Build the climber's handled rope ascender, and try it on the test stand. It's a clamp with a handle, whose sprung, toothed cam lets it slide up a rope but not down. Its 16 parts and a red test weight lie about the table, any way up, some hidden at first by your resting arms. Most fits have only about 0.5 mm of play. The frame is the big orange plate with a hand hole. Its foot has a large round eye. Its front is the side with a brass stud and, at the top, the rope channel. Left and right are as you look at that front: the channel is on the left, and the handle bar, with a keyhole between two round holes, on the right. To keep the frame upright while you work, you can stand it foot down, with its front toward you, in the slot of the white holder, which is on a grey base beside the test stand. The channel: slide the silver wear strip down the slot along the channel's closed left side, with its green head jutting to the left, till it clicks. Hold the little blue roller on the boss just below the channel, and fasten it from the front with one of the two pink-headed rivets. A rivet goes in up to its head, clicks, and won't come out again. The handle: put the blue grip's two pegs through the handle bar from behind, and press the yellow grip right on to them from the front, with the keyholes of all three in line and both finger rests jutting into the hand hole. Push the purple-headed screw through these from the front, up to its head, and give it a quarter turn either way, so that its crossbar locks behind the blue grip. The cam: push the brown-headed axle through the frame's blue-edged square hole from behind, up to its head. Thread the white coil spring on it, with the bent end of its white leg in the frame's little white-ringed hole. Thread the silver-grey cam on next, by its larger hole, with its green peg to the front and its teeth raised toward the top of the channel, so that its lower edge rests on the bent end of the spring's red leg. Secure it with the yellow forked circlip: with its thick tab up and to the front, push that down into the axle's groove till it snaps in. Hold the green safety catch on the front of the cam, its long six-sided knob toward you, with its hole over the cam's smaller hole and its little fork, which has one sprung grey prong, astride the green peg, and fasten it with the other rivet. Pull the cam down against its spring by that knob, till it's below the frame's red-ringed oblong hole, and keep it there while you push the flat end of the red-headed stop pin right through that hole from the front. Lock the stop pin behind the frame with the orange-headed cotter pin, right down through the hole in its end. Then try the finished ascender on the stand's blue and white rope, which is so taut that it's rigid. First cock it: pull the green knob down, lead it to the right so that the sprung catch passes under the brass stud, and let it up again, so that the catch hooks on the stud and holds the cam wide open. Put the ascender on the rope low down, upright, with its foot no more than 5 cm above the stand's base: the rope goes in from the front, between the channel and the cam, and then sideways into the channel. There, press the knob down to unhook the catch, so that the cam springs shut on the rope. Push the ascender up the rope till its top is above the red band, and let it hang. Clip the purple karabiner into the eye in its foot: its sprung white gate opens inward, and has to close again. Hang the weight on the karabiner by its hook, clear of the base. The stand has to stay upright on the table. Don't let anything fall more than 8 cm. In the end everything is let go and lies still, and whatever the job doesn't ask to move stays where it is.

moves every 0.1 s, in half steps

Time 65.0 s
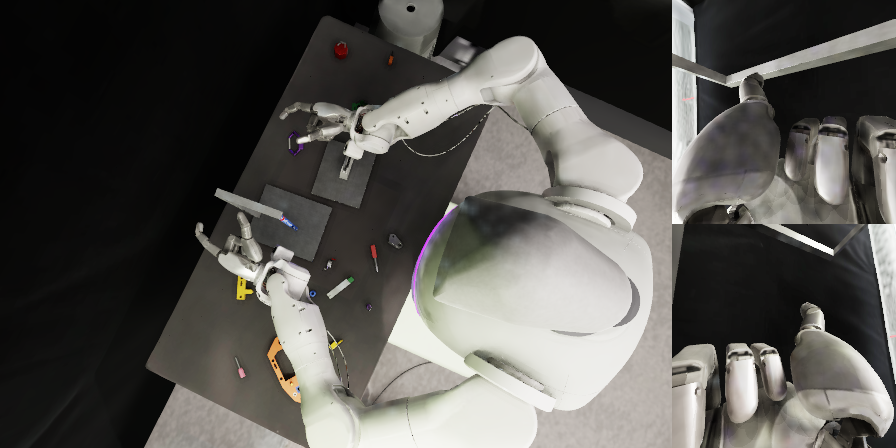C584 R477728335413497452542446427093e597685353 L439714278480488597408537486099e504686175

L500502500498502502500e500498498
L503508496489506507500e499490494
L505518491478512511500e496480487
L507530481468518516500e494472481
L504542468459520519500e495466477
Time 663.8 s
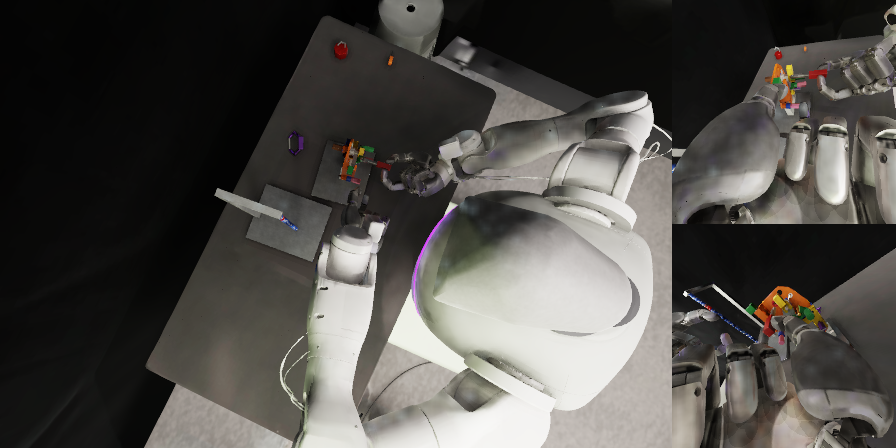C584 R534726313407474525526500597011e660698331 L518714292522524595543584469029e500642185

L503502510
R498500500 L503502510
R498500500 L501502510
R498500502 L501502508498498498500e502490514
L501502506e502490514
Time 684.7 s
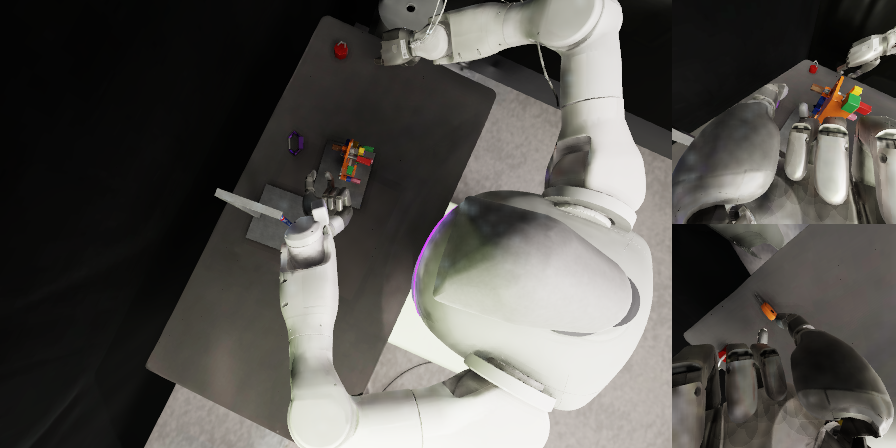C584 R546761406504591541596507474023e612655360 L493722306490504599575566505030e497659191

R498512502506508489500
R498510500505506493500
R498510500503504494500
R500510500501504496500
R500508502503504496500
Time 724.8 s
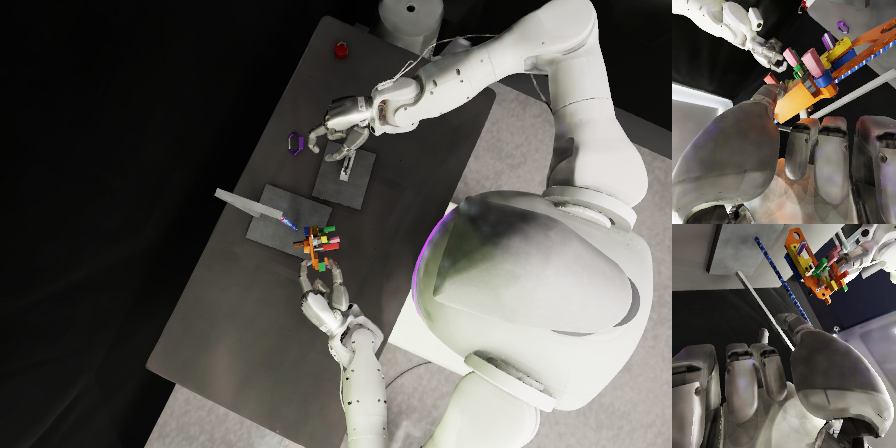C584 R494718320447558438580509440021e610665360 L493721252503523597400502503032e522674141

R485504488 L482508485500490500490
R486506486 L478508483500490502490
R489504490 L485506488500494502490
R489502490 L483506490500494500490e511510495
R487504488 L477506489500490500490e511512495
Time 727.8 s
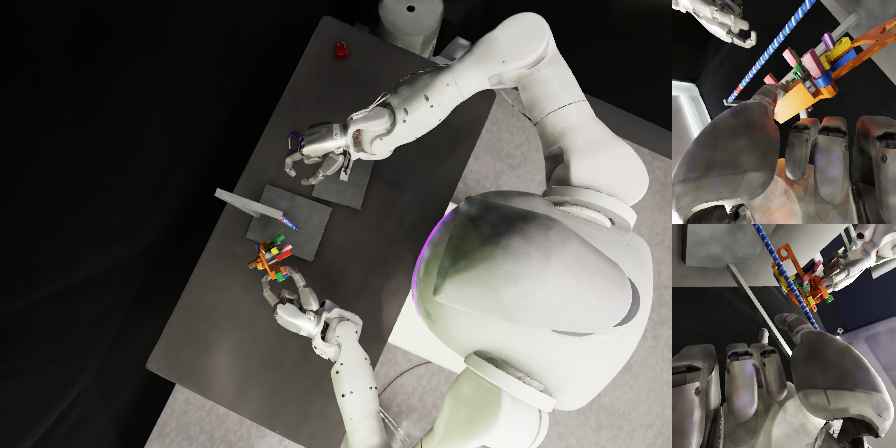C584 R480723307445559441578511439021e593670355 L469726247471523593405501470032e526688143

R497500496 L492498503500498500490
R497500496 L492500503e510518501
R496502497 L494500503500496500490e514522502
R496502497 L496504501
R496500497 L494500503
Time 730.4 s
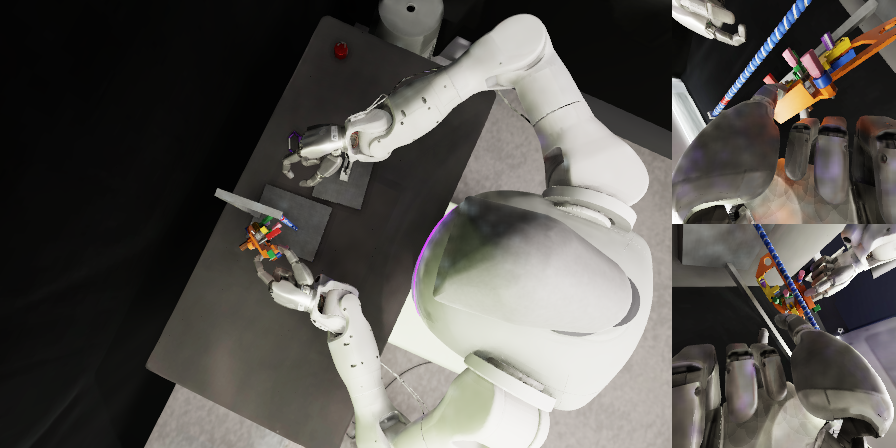C584 R479723306445559441578511438021e592671355 L464726259462522590408502460032e531706154

L497498510e530534516
L501504508
L499500508500498500490
L497500508e520522515
L497498506e528526514
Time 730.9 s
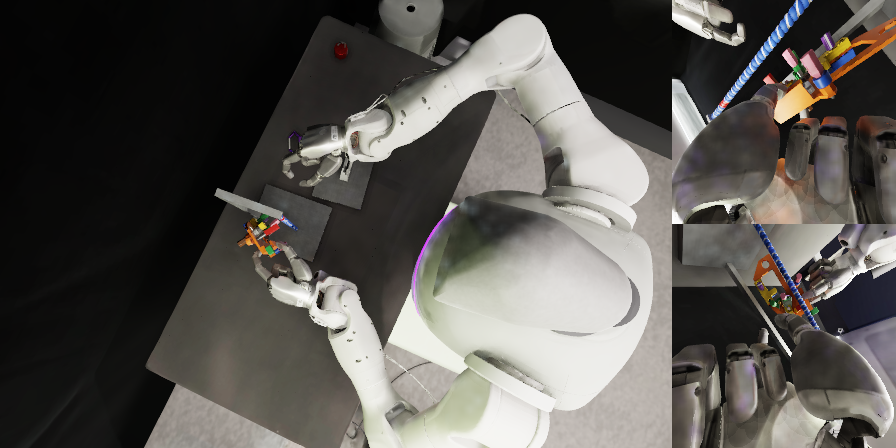C584 R479723306445559441578511438021e592671355 L464725262461522589409501460032e537713158

L501504504
L501500506
L501500506
L501500508e524522515
L501500508e530526520
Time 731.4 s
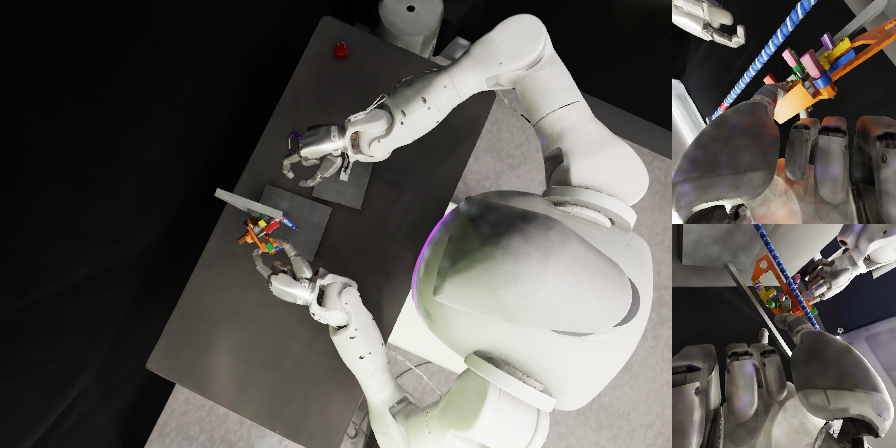C584 R479723306445559441578511438021e592671355 L464726264461522589409501460032e541717160

L503502508
L501500506
L501500506
L501500504e515512510
Le515510508
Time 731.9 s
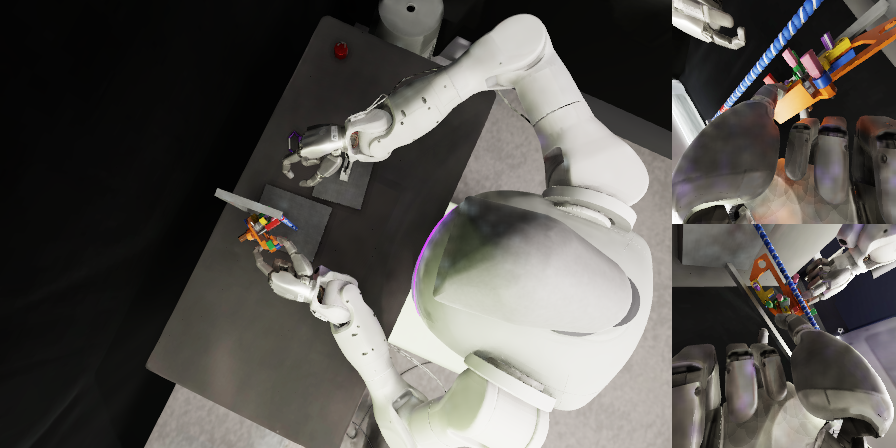C584 R479723306445559441578511438021e592671355 L464726265461522589409502459032e544719163

hold
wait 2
L502498502
L506498503
L506500503
L506502503e519512511
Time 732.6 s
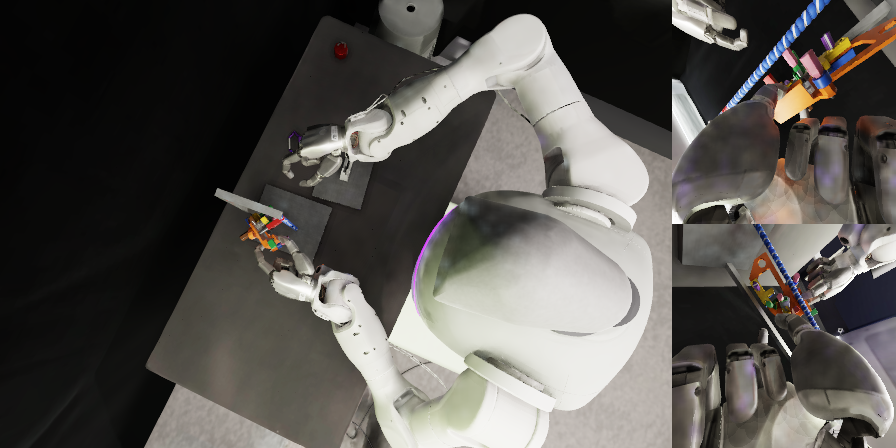C584 R479723306445559441578511438021e592671355 L465725265461522589409502460032e544720163

L506500503e524516513
L507500505
L505500505
L504500503
L506500503
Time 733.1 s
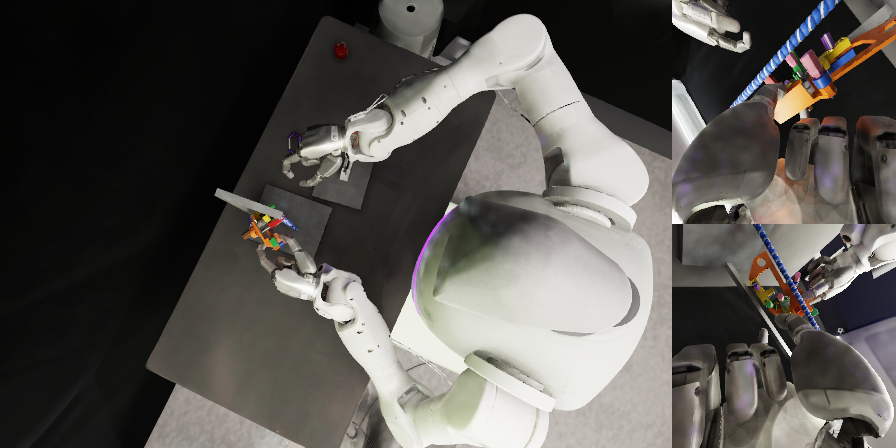C584 R479723306445559441578511438021e592671355 L466725266461522589409502460032e548722165

L508500503e517510510
L506500503500498502490e521512513
L505502505
L505500505
L506500503
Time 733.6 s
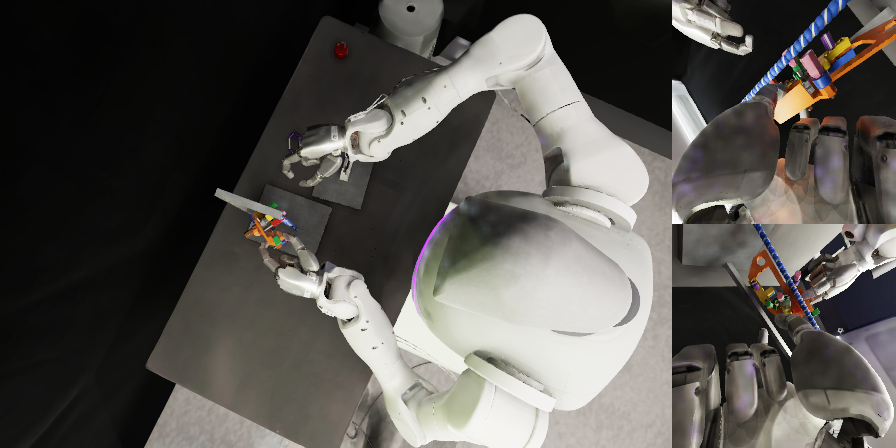C584 R479723306445559441578511438021e592671355 L468725267460521589409501459032e550723167

L506500503500502500490
L505502505
L505502505500502500490e511506508
L505502505500504500490e513506506
L505500505
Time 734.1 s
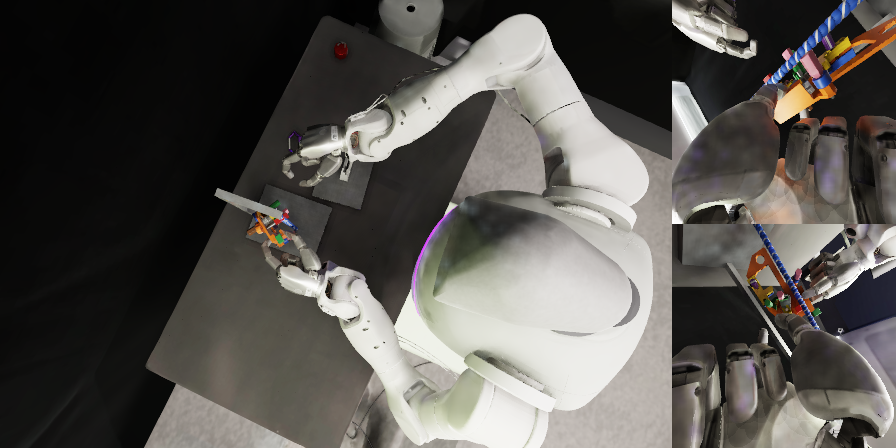C584 R479723306445559441578511438021e592671355 L469725268462521590408501461032e552724167

L504500503
L505502505500504498490
L505502505500506498490
L505500505500506500490
L504500503
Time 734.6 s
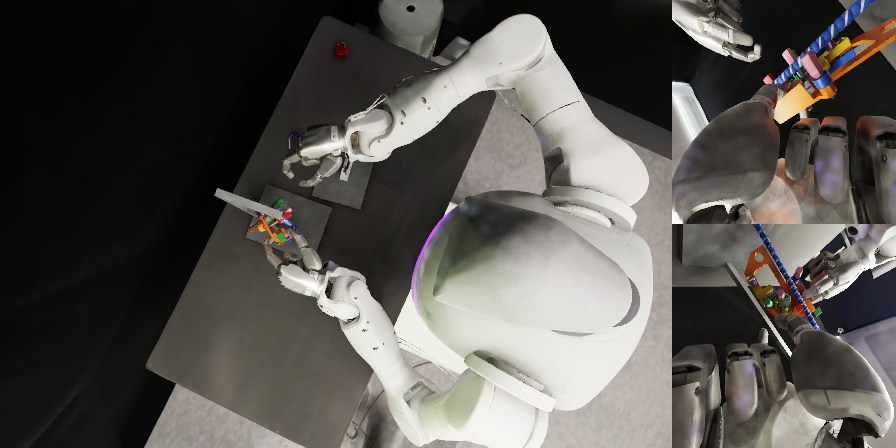C584 R479723306445559441578511438021e592671355 L470725269465521591407501464032e552724167

L504500503500506500490
L505500505500510500490
L503500504500508500490
L503500504500508500490
L505500505500510500490
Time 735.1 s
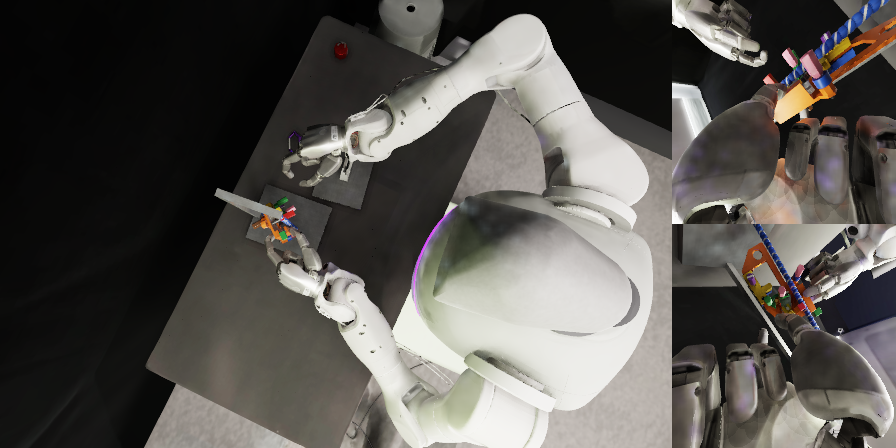C584 R479723306445559441578511438021e592671355 L471725270472521594404501471032e551723166

L503500504498508500490
hold
hold
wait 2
L504500503500506500490
L505500505500512502490
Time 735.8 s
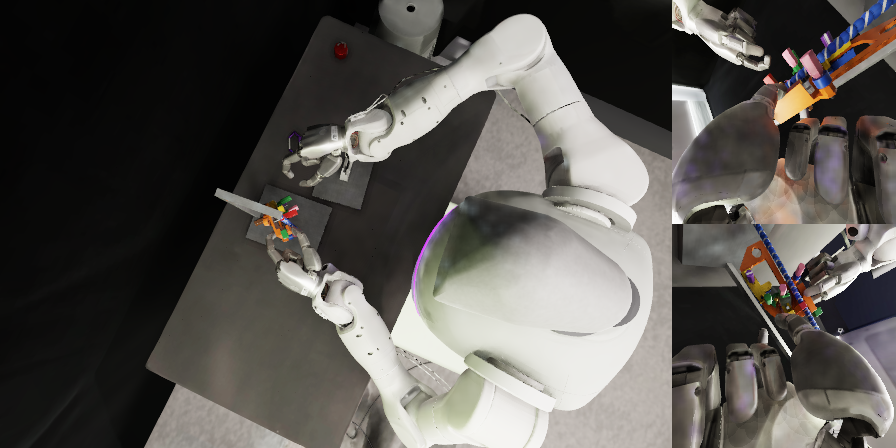C584 R479723306445559441578511438021e592671355 L472725271477522595403501476032e550722165

L502500502500506502490
L502500502500506500490
L503500504500510500490
L502498502500508500490
L502500502500508500490
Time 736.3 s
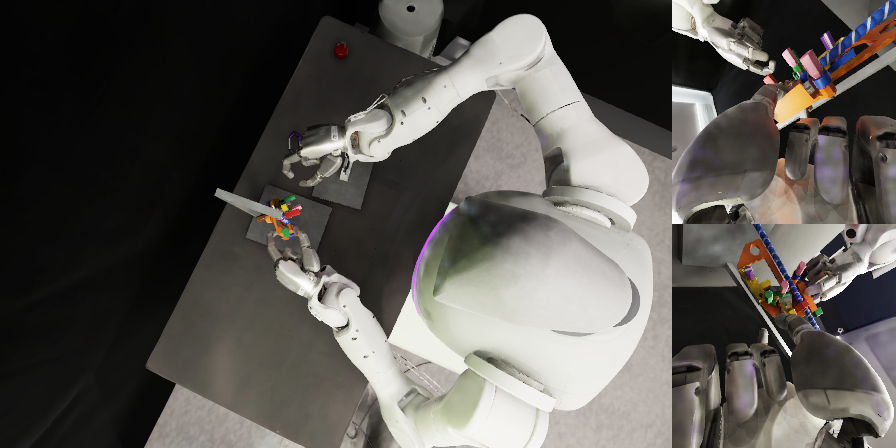C584 R479723306445559441578511438021e592671355 L473726272485522596401501485032e548721163

L504500503502510502490
L504500503500512502490
L502500502500512500490
L500498500500512500490
L502498500500512500490
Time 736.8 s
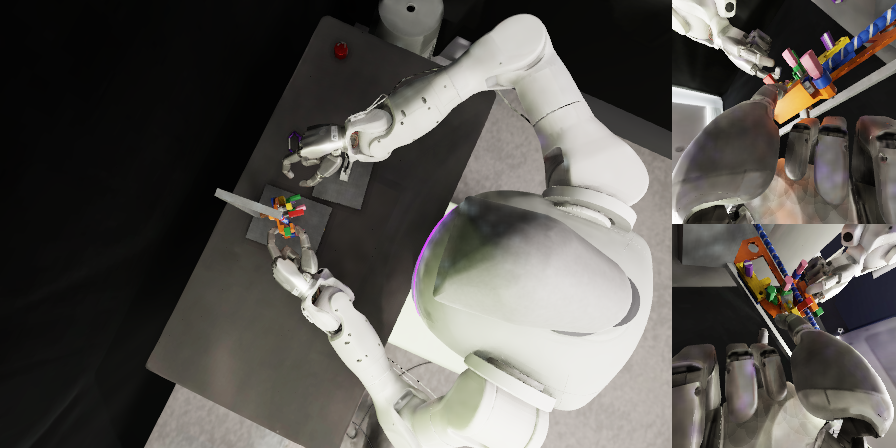C584 R479723306445559441578511438021e592671355 L474726273496522598400501496032e545720162

L502500502500512500490
L502500502500512500490e481488493
L500498500500506500490e485490494
hold
hold
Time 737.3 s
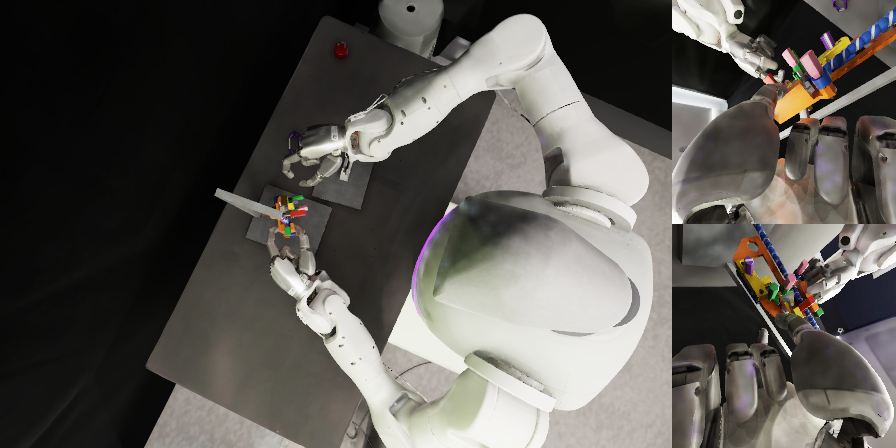C584 R479723306445559441578511438021e592671355 L474725273502522598400501502032e543718161

hold
L498502502500504500490
L497502504500510502490
L497500504502508502490
L497500504502506500490
L499500506
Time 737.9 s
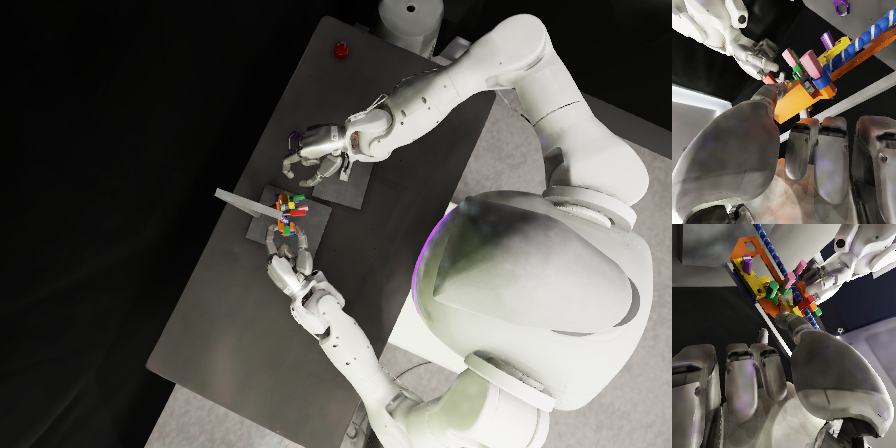C584 R479723306445559441578511438022e592671355 L473726274508521597400500508032e541718162

L499498506500504500490
L501500506
L499500506500504500490
L499500506
L501498506
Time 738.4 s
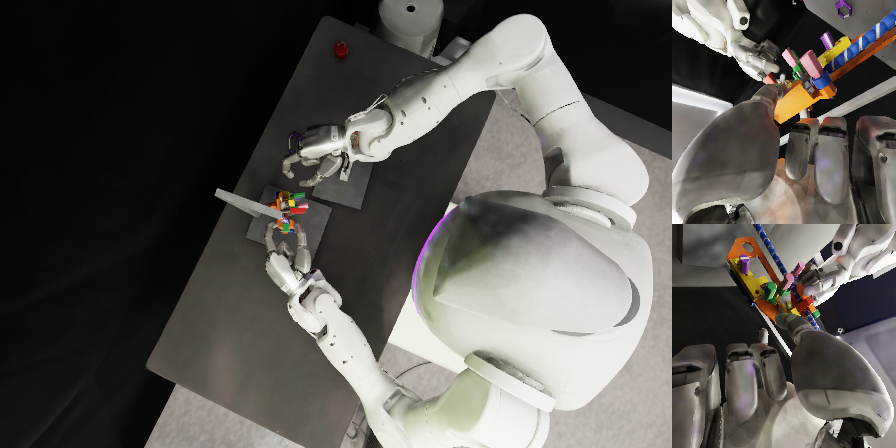C584 R479723306445559441578511438022e592671355 L473726275511522597401500511032e539718163

L501500504500504500490
L500500500500500500490
L500500500500500500490
hold
hold
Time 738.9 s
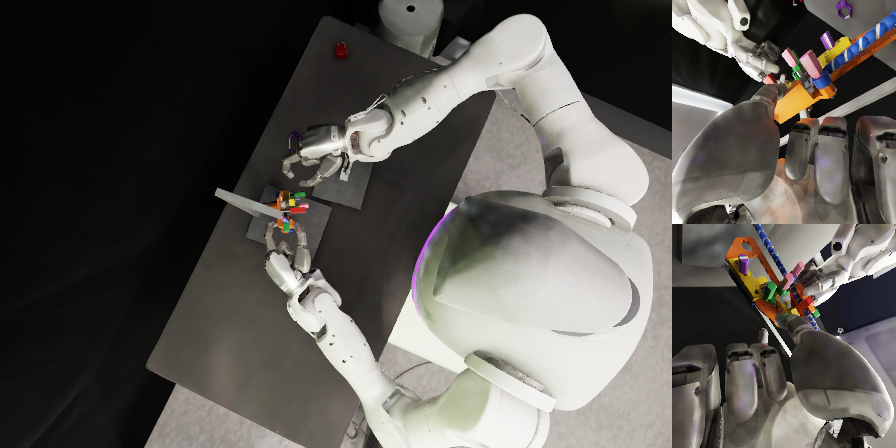C584 R479723306445559441578511438022e592671355 L473726276512522597401500512032e539718164

hold
hold
R507502493503498504478
R512502487505496509478
R513502490505496509500
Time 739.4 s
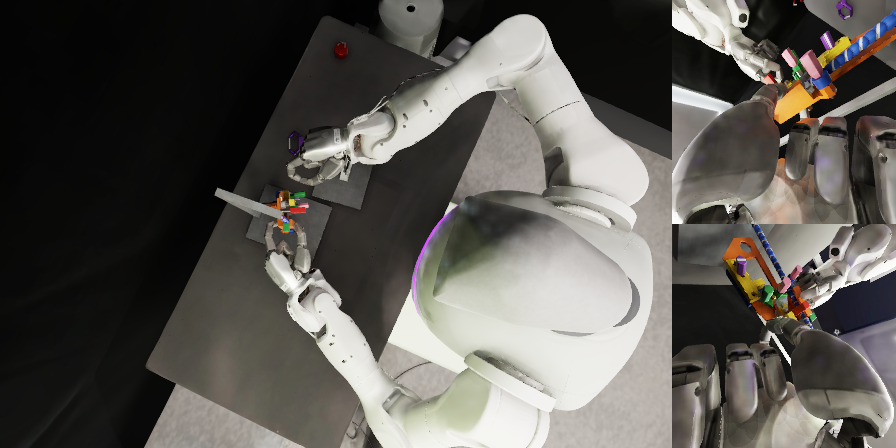C584 R480723304444558441579516440000e592671355 L473726276512522597401500512032e539718164

R511500491505498507500
R507500495
R505502495501498504500
R505504493503498504500
R505504491503498504500
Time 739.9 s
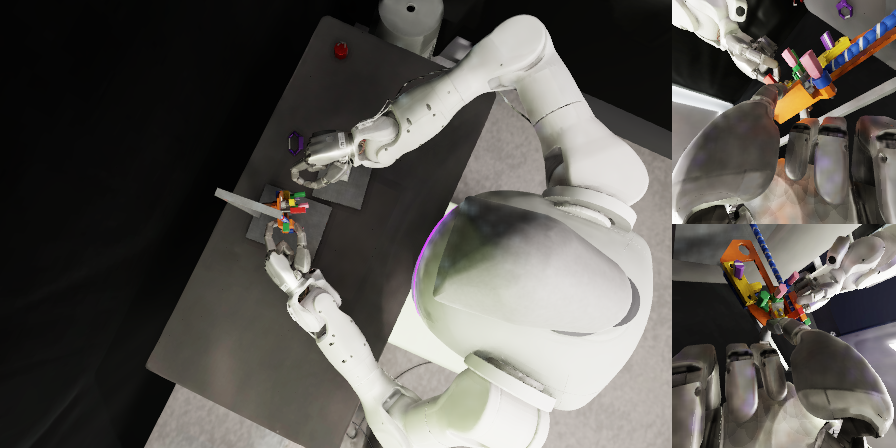C584 R482724303442557442579521442000e593671355 L473726276512522597401500512032e539718164

R505502491
R503502494502498502500
R498504498
R497504496
R497504494
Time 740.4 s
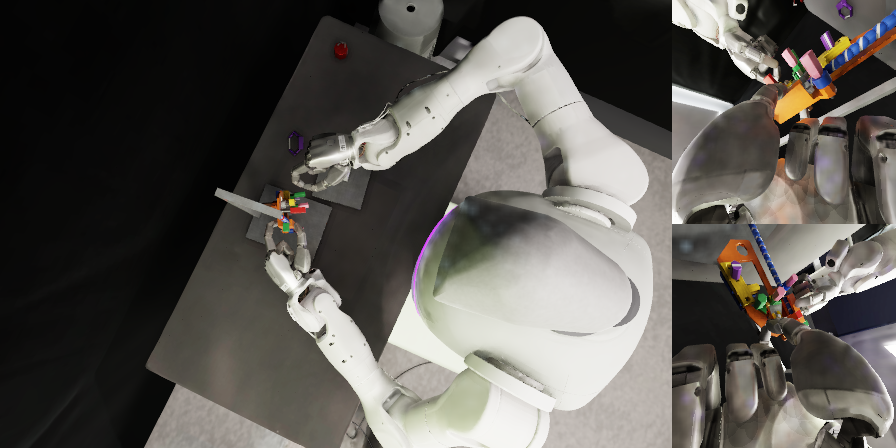C584 R482724301442557442579522443000e592672355 L473726276512522597401500512032e539718164

R497504496
R497504496
R499504496
R497504496
R496504497
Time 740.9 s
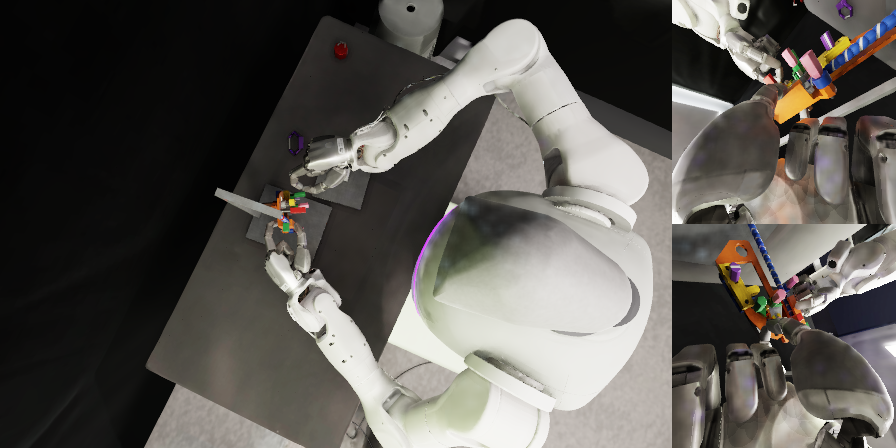C584 R481725300442557442579523443000e590673354 L473726276512522597401500512032e539718164

R497504496
R497504496
R497504496
R497504496
R496504497
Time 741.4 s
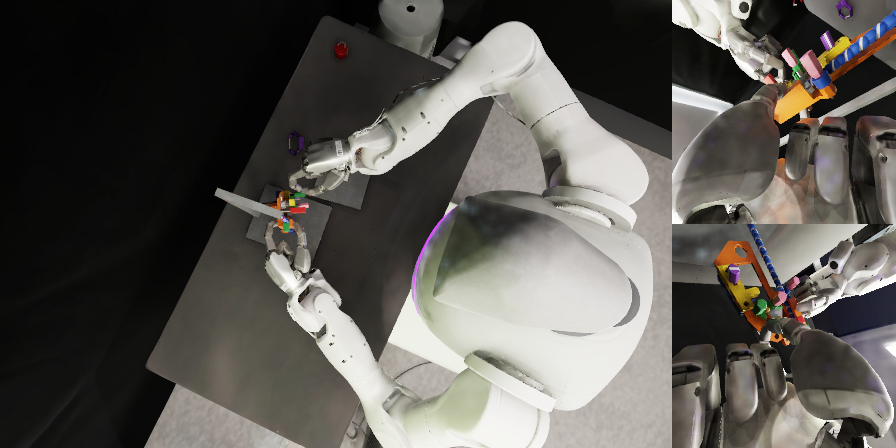C584 R480727299442557442579522443000e589673353 L473726276512522597401500512032e539718164

hold
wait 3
R500502500
R500504500
R500506498
R500508498
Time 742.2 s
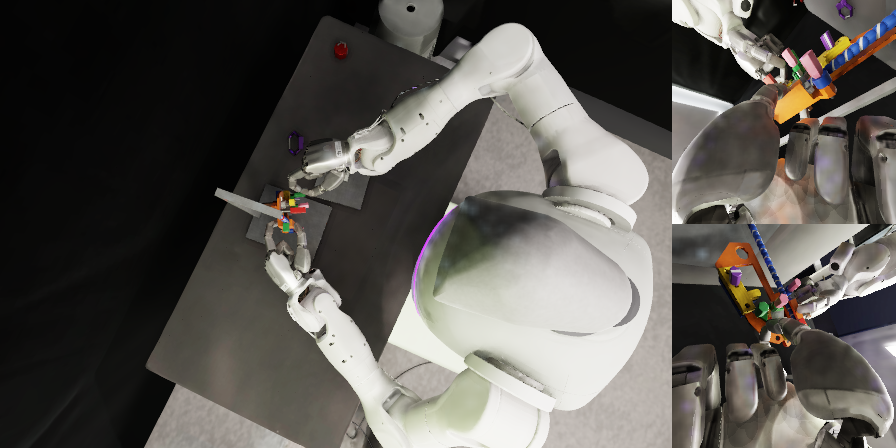C584 R480728299442557442579523443000e589674353 L473726276512522597401500512032e539718164

R500508500
R500508500
R500508498
R500506498
R500506500
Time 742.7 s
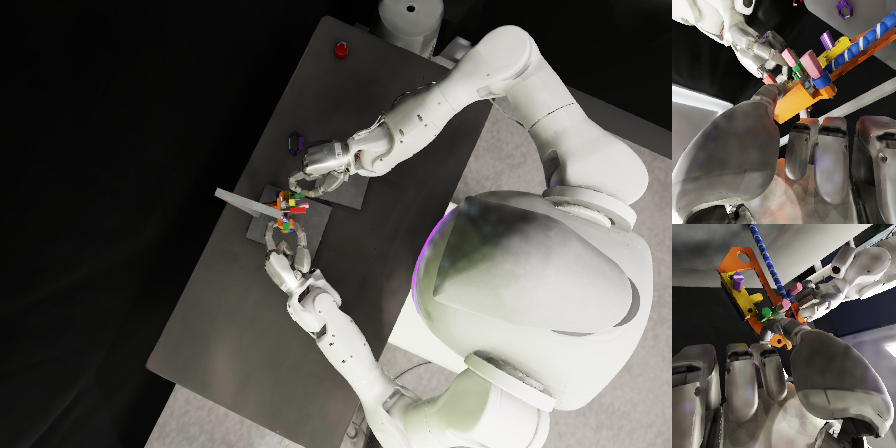C584 R480729299442557442579523443000e588675353 L473726276512522597401500512032e539718164

R500508500
R500508498
R500508498
R500504500
R500504500
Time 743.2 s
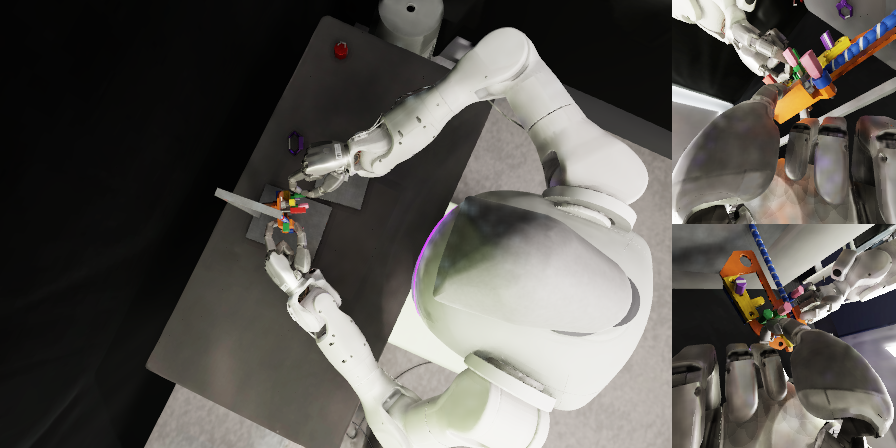C584 R480731299442557442579523443000e588676352 L473726276512522597401500512032e539718164

R500508500
R502508498
R502506498
R500506500
R500508500
